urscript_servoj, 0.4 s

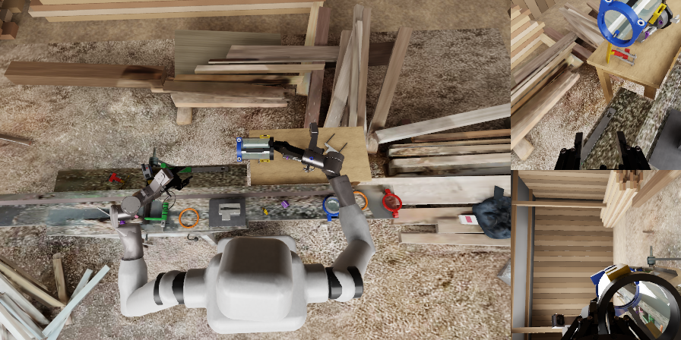R joints 23 33 -19 -83 129 54 -9, 514 -75 310, 38 92 -3, 1 -4 -100, 11. L joints 15 39 -24 -115 -9 25 -65, 415 274 264, 59 -63 -50, -79 -58 -19, 41. Camera 55 -8 1349, 32 0 -95, -3 -100 -1
servoj([0.4070, 0.5758, -0.3326, -1.4556, 2.2519, 0.9340, -0.1527]) # right
rq_move(216) # right
servoj([0.2672, 0.6863, -0.4160, -2.0153, -0.1606, 0.4307, -1.1324]) # left
rq_move(107) # left

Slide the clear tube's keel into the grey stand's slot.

servoj([0.2819, 0.5831, -0.4221, -1.4984, 2.2213, 0.9136, -0.0457]) # right
rq_move(255) # right
servoj([0.1742, 0.7820, -0.1366, -2.1063, -0.1886, 0.3022, -1.0909]) # left
rq_move(112) # left
